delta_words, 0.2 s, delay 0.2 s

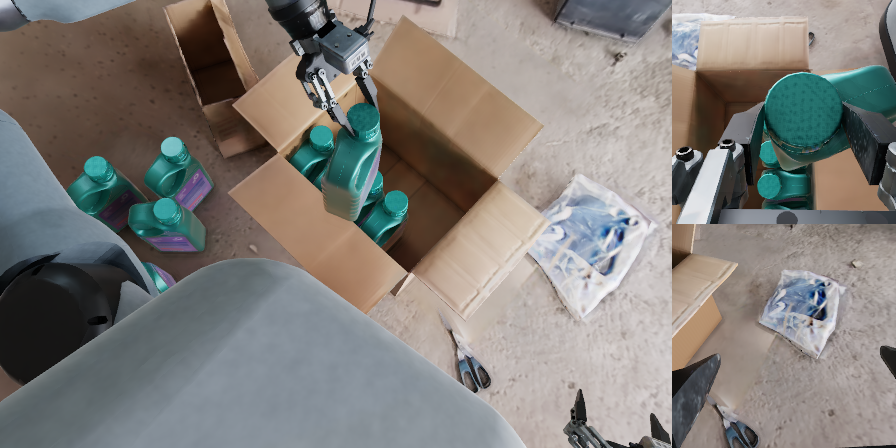R 400 798 -20, 28 58 77, 94 -2 -33, 101. L 37 656 356, 46 77 -45, -70 1 -71, 47. Camera 1184, 0 96 30, 100 0 0

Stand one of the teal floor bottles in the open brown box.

L right 112 down 17 near 43 cw 19 close 13
